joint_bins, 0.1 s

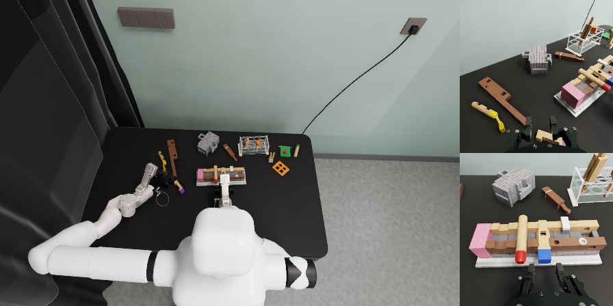R joints 11 11 -54 -106 43 32 -62, 446 5 77, 85 7 -53, 9 -100 1, 32. L joints -69 87 105 -113 -71 -8 2, 454 274 144, 79 -45 -42, -50 -87 0, 28. Camera -137 -11 1309, 53 0 -85, 3 -100 3

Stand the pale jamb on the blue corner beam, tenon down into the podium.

128 128 128 128 128 128 128 118 128 128 128 128 128 128 128 100
